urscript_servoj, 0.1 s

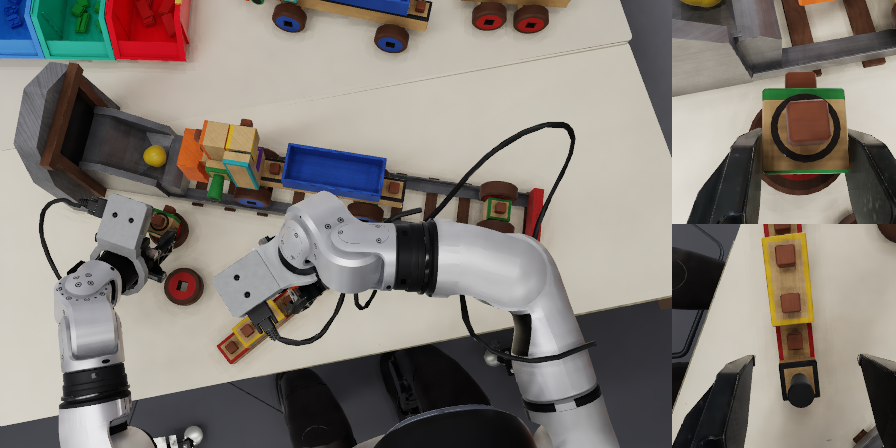R joints -111 -16 74 19 44 50 65, 233 113 141, -18 34 -92, 92 40 -3, 48. L joints -38 68 -16 16 -39 45 -43, 351 262 66, 60 -35 -72, -50 -87 1, 31. Camera 138 62 822, 23 -4 -97, -17 -98 0
servoj([-1.9447, -0.2759, 1.2990, 0.3307, 0.7703, 0.8739, 1.1411]) # right
rq_move(105) # right
servoj([-0.6616, 1.1860, -0.2779, 0.2734, -0.6866, 0.7784, -0.7558]) # left
rq_move(158) # left

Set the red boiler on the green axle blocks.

servoj([-1.9065, -0.1782, 1.3687, 0.3659, 0.7141, 0.8386, 1.1024]) # right
rq_move(108) # right
rq_move(255) # left
